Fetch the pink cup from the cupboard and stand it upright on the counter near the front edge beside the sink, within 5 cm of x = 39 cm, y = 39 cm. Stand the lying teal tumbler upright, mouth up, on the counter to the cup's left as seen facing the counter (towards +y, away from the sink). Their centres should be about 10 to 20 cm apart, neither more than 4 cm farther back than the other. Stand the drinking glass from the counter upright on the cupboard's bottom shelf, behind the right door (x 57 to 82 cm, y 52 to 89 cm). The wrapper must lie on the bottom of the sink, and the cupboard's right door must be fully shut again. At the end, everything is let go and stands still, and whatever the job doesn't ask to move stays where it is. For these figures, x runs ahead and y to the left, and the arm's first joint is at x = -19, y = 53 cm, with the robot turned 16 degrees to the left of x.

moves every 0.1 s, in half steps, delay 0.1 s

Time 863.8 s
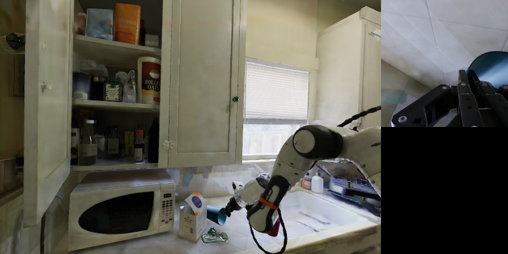C501 R553626472462573558447534422008e611511365

R541420491497484459491
R546424484497478441491
R547430476499472431491
R546436471497468425491
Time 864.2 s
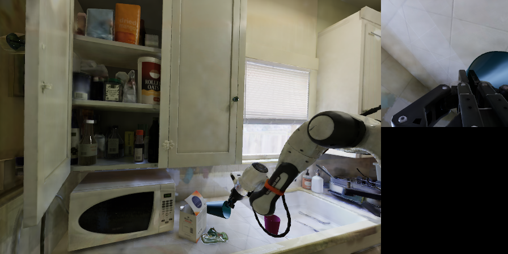C501 R559615471475581553462543418008e616502358

R546442471496466421491
R546448469494464421491
R546452471492462422491
R540458471487460424491
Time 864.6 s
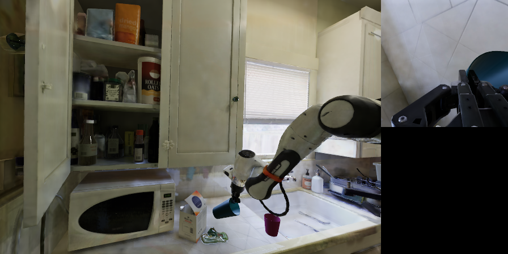C501 R566608466501588548496548412008e614494349

R534464470483460425491
R528470471481460429491
R521474474478460433491
R515480480475462438491
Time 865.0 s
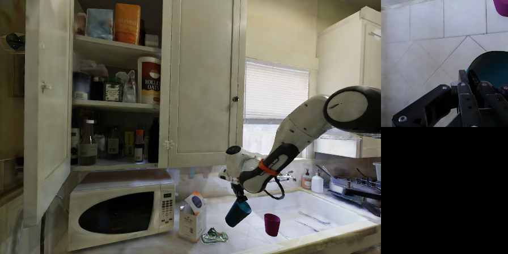C501 R573604458528586542531533411008e611491343

R512486483475464442491
R507492489478468451491
R503500492479472457491
R498510498482476464491
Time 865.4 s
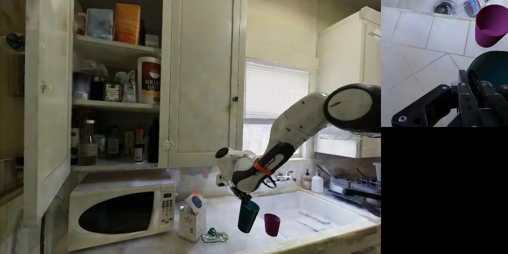C501 R578602451547580537552509415008e607491342

R496518501484480468491
R491536509487484478491
R486550516490488485491
R483552522495492493491
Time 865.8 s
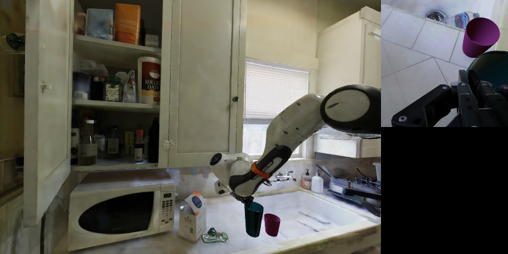C501 R580604447556574536560493420008e605492343

R483550526
R482540528
R482530530
R480520530
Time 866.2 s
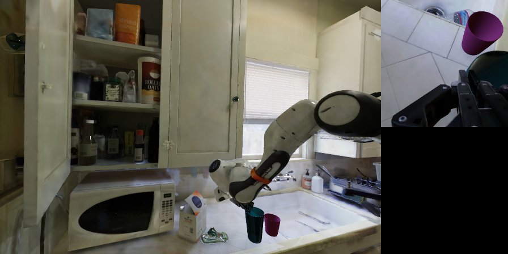C501 R580610446558574535562488423008e605494346

R480514530
R478510530
R478510530
R481510526
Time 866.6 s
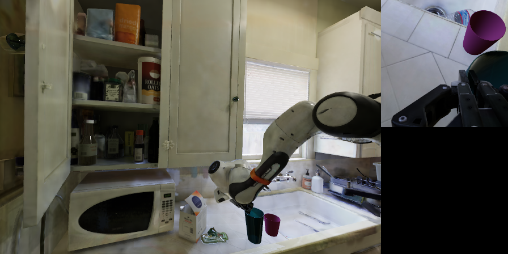C501 R580611447558574536562489423008e604495347

R486510518
R493508509
R498506504
R500506498
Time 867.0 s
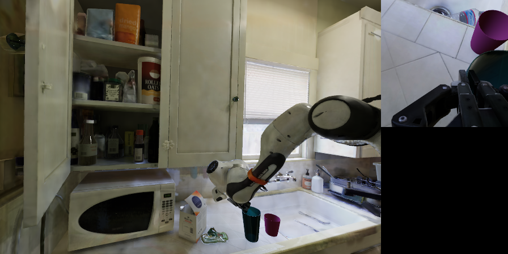C501 R578611450557574536562490422008e604497349

R500506496
R500506496
R500506496
R500506496
R500506496
R500504496
R500504496
R502504496
R500504496500500500540
R500504496498500500540
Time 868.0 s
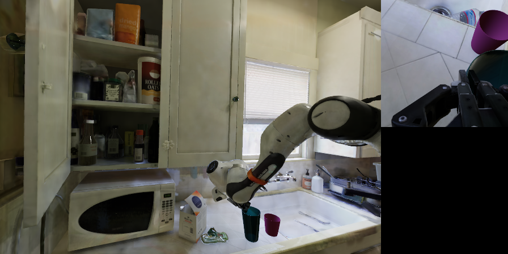C501 R577611451557574536562491422008e603497350

R500502496498500500540
R502494498500500500540
R500468500502500500540
R498450500502500500540
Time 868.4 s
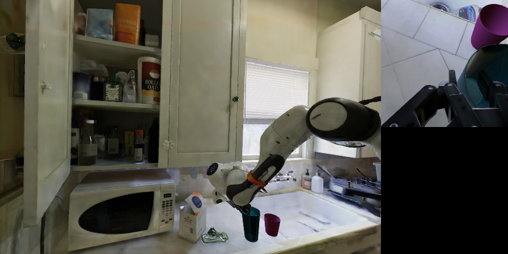C501 R578614450557574535562490422038e603497350

R492416497502500500539
R489388493500500500530
R472386480497508510522
R460394469492516515513
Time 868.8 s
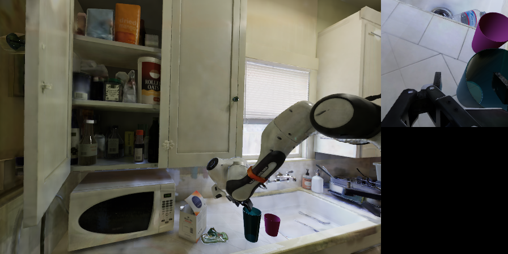C501 R576607451555575537562493421072e604495347

R437426458488526529505
R419458454487536541500
R405492452484542550500
R399514453483548558500
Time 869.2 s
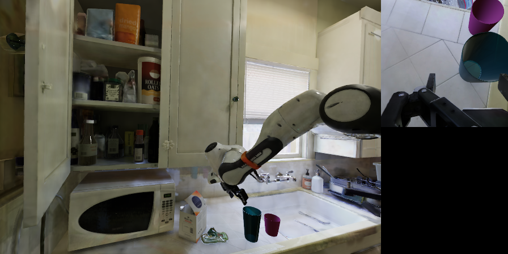C501 R566598446546584528551500414081e604492343

R402542460482550560500
R405564470482550560500
R424590482483544554500
R439608490482538548500
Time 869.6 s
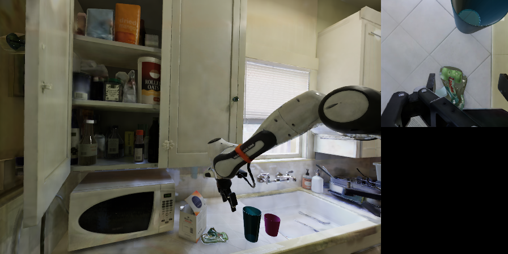C501 R553604439524596512527506404081e605493345

R457606493483530538500
R467596494484524532500
R473568493489516525500
R475544493492512519500
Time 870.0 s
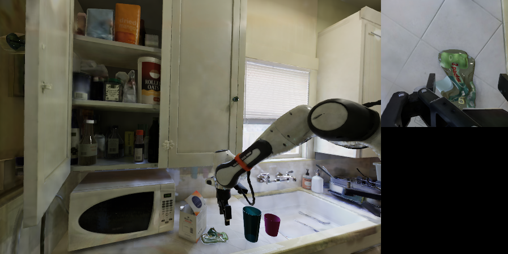C501 R548621439507600503510502401081e606499353

R479516491494506513500
R483498490495502509500
R485488490497500506500
R487486490
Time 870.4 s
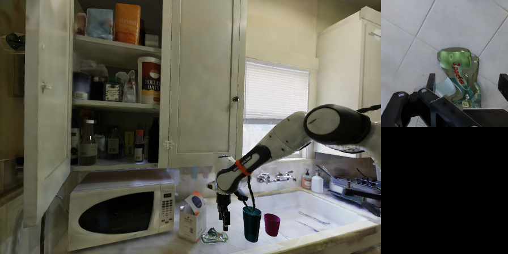C501 R546627439502600501506501400081e607502356

R489486493
R491486493
R493488493
R499490496
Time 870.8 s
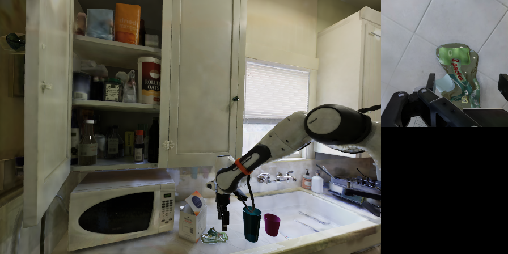C501 R545626439501600501506501400081e607502356

R502492496
R504494497
R504496497
R505498495
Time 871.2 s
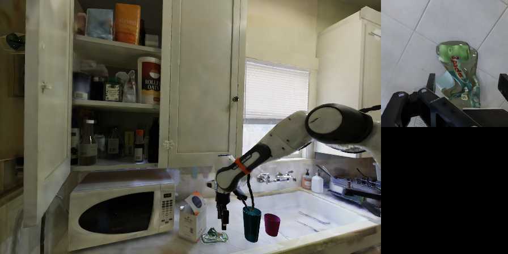C501 R544625439500600501506501400081e607501356

R505498495
R505500495
R504500497
R502500496
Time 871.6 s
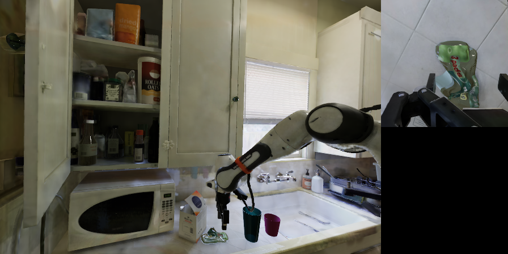C501 R544625439500600501507501400081e607501356

hold
hold
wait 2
R498510504500496500506
R495518505500492500506
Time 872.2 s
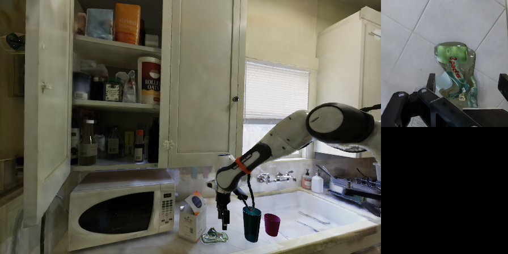C501 R545625438500600500507500400082e607501356

R495542507500490500505
R493564511500490500500
R492580513500490500500
R492588519502492500500
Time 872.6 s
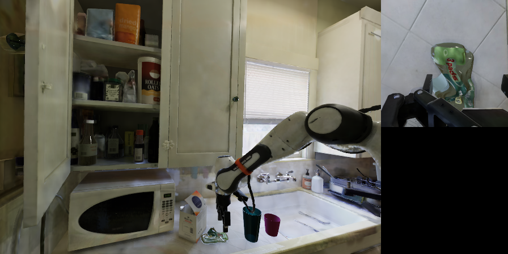C501 R545628437501600498511498401088e607502357

R489582523504494502500
R487572525506494503500
R487556527506496501500
R487544527506496501500
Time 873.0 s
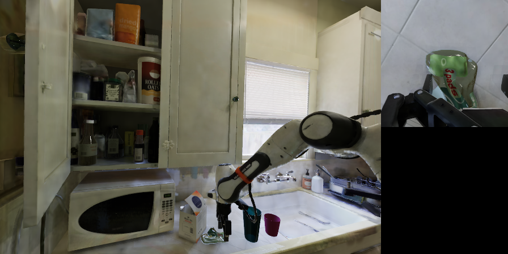C501 R546638436500600497513497401088e607506361

R485530526506496501500
R484522528508498501500
R486520529506498499500
R486520529506498499500
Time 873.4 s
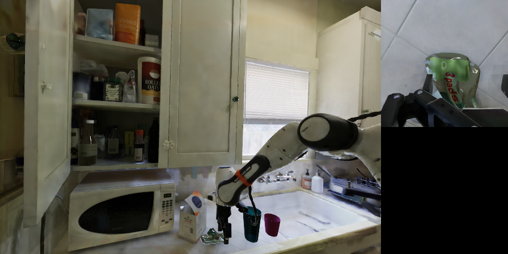C501 R546640436500600497514497401088e607508362

R487520527506498499500
R487520527506498499500
R487518523
R490514515
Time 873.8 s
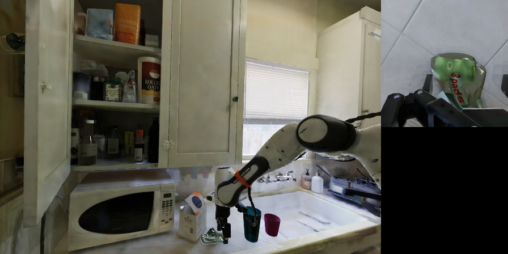C501 R545641438501600499515499401088e606509363

R495508509
R500500504
R502496502
R502494498
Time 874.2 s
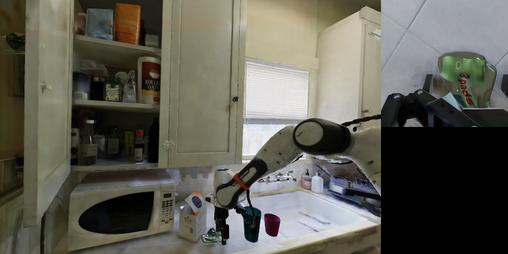C501 R544643440500600500515500401088e605511364

R502496496
R502496496
R502496496
R502496496
R502496496
R502496496
R502496496
R502496496500500500460
R502496496500500500460
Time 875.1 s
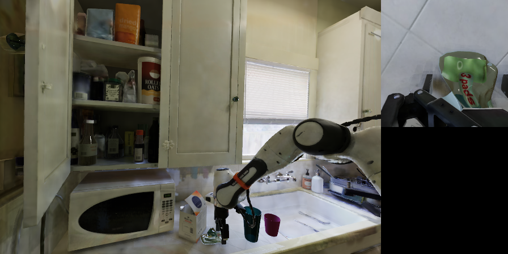C501 R544643440500600500515500401087e605511364

R503498494500500500460
R503498494500500500460
R503500494500500500460
R503504494498500500460
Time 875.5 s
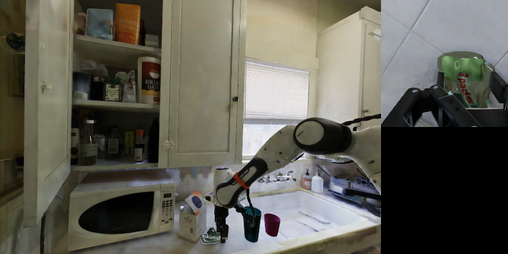C501 R544642440500600500515500401061e605510364

R500504496500500500460
R500504496500500502460
R500504496
R500504498
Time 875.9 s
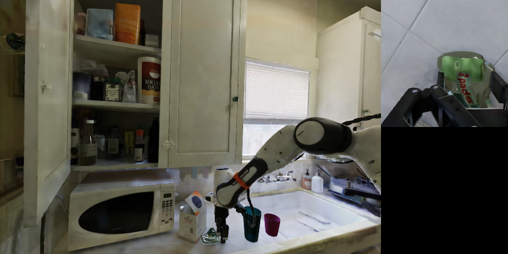C501 R544642440500600500515500401061e605510364

R500504498
R500504498
R500504498
R500504498
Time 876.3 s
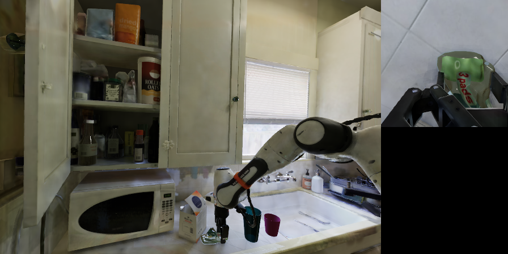C501 R544642440500600501515501401061e605510364

R500504498
R500504498
R500504498
R500504498
R500504498
R500504498
R500504498
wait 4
R502492498
R504480499
R508456503498502500490
R511434505
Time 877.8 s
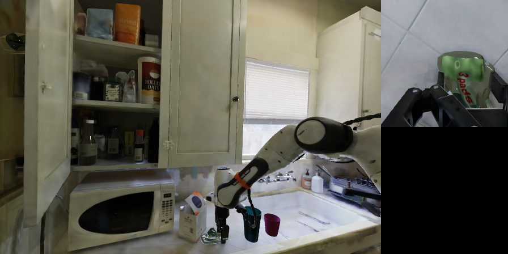C501 R544642439499600500514500401061e606509363

R529414528502518500490
R544402548506532503490
R564406570509552505490
R578416584511566507490
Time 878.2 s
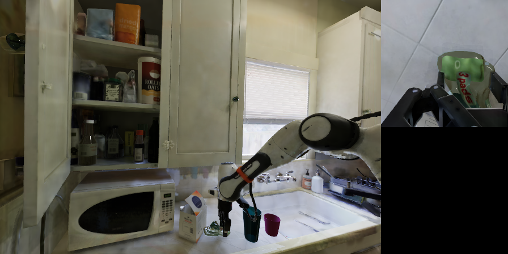C501 R549635444497600501503501400061e609507362

R587430594513576510490
R586440601515582512490
R588448600515584512490
R589452598513584510490
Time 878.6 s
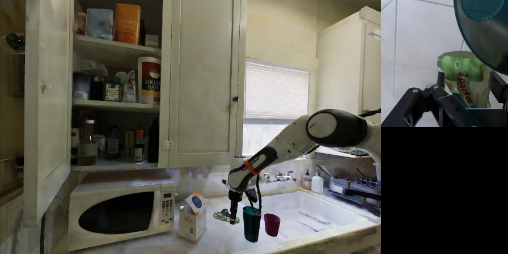C501 R564628456494600508465506406061e613504359

R594456590511584509490
R596458587511584509490
R603462577509586507490
R610466570507586507490
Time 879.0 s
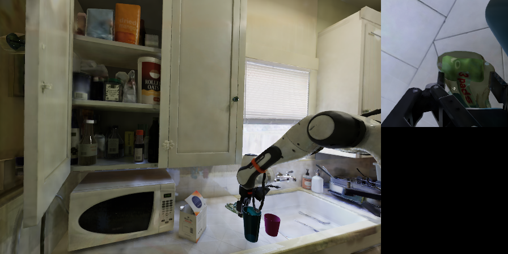C501 R581625467495599515428507431061e616504360

R615472567505586507490
R617478565505586507490
R620488569505584507490
R622498574505584509490
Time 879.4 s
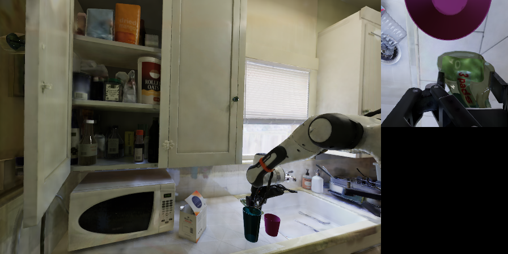C501 R602624473500599517405505470060e619504360

R625510580505584509490
R629520585507584509490e504560551
R630528589507584507490e505574557
R629534595509584507490
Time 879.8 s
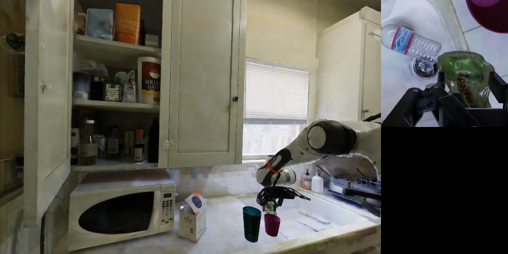C501 R625628479504598517401501514060e622509364

R625542598509582505490
R624548602509582505490
R623562600509578505490
R621572596509576505490
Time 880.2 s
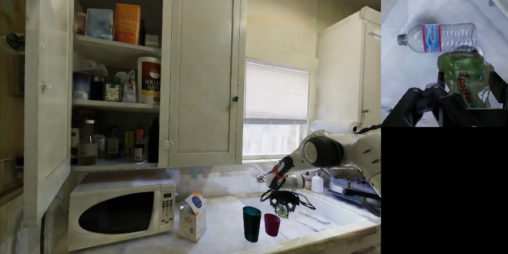C501 R649636488509598518417497556060e625520372

R610594586509566505490
R599608581510560503490
R572622567510544503490
R549628559510532501490
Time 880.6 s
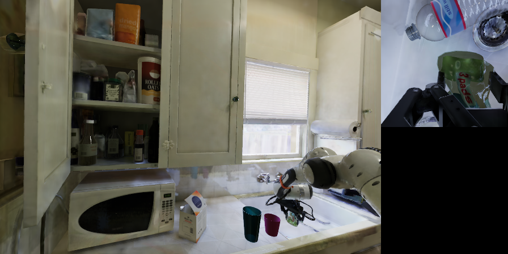C501 R669652493513598518442493581060e631539379

R526620550508520501490
R514608548510514499490
R508588549510510499490
R504574549510508497490
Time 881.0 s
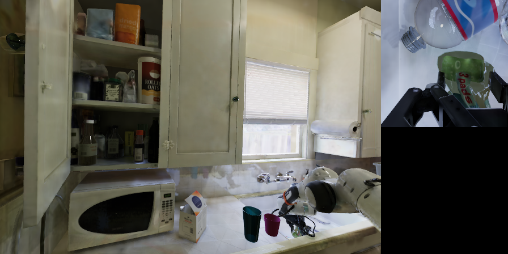C501 R677674493514598516454492589060e635559381

R500552546510504497490
R495536544510502497490
R489516541508500499490
R485500540506498499490
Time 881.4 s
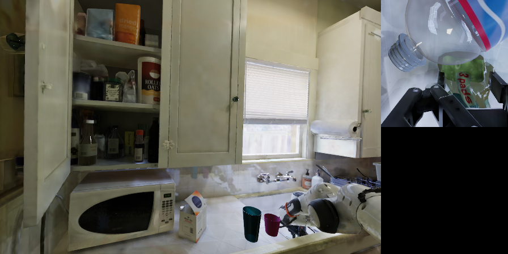C501 R680685494516597518458490590060e638573380

R481490536
R478490530
R477490525
R475490523
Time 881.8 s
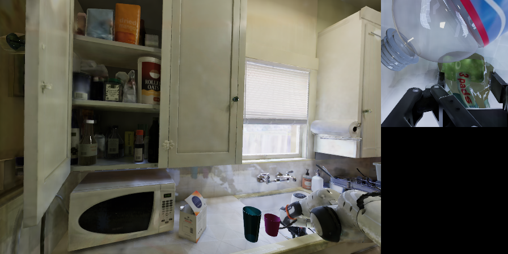C501 R681686496516597520458488590060e639579378

R475490521
R475490519
R475490519
R477488519
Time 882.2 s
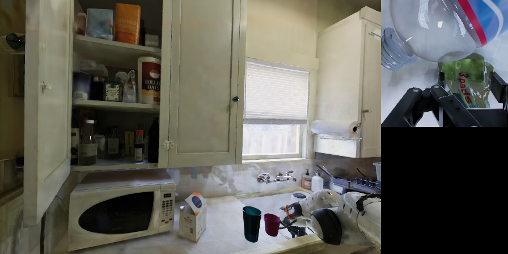C501 R681686497516597519458489590060e639581378

R480488518
R486488516
R490488513
R497488512
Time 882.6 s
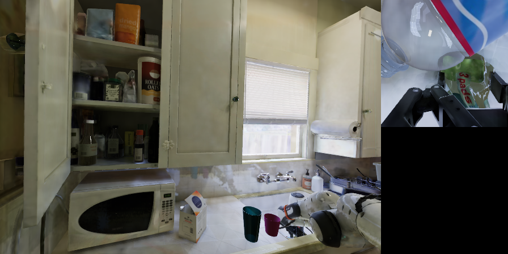C501 R678686498516597520457489590060e638582378

R499488510
R501488508
R501488508
R503490506
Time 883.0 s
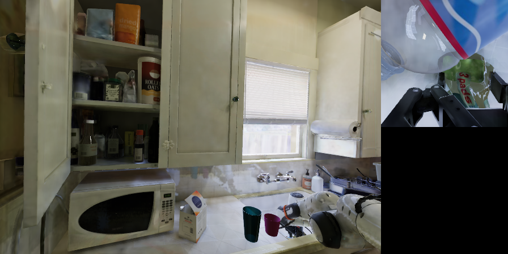C501 R677686498515597520457488590060e638583378

R503490504
R504492502
R504492502
R504494500
R504494500
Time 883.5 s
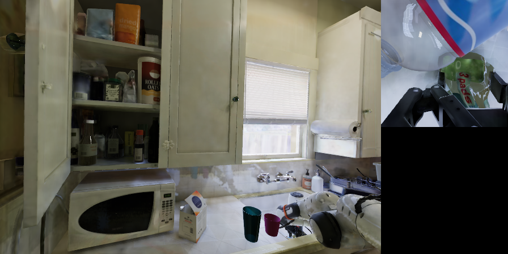C501 R678685499516597521457488589060e638583378

R502496500
hold
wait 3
R500498498500500500515
R500498498500500500515
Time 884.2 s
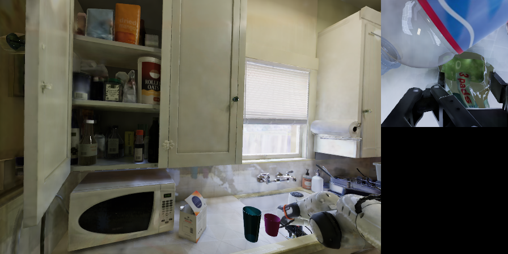C501 R678685499516596521457488589060e638583378

R500498498500500500515
R500498496500500500510
R500492496
R499488496
